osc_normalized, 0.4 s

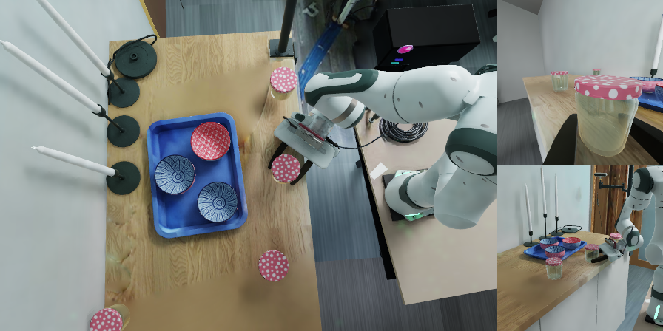R 445 -114 21, 68 68 -26, 71 -71 0, 77. Camera 577 32 1020, -3 -18 -98, -99 14 0

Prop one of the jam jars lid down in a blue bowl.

[0.193, 0.093, 0.510, 0.194, 0.396, -0.147, 0.11]
